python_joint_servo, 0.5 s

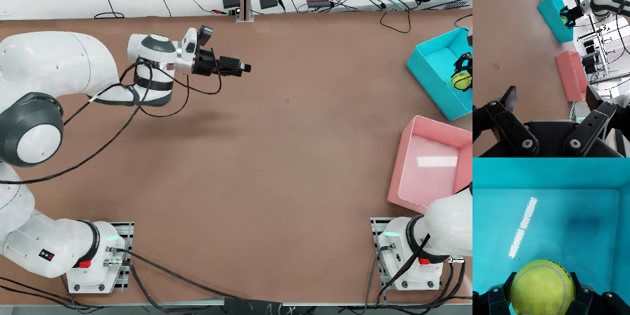R joints -11 38 -19 -100 16 135 30, 576 -834 51, -2 0 -100, -93 -38 2, 68. L joints -26 23 -6 -112 -96 128 67, 510 5 250, -1 -94 -34, -43 -31 85, 88. Camera -49 28 1024, 33 2 -95, -1 -100 -2
right.servo_j([-0.201, 0.663, -0.323, -1.753, 0.283, 2.362, 0.517])
right.gripper.move(0.068)
left.servo_j([-0.458, 0.400, -0.097, -1.962, -1.675, 2.228, 1.175])
left.gripper.move(0.088)

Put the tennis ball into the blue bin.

right.servo_j([-0.231, 0.725, -0.299, -1.697, 0.296, 2.378, 0.470])
right.gripper.move(0.028)
